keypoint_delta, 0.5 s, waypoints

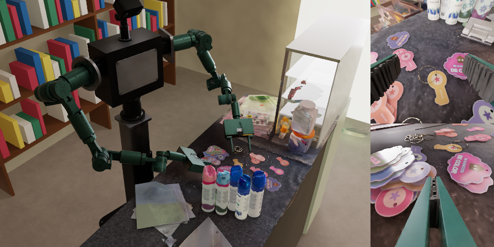R 120 1253 1469, 78 51 37, 43 0 -90, 0. L 287 1191 1503, 7 53 -85, -100 1 -8, 80. Base. Camera 1281, 0 56 83, 100 0 0

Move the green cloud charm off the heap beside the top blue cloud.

R499502497501501499500501498 L474511510483493501493496492 B500500500
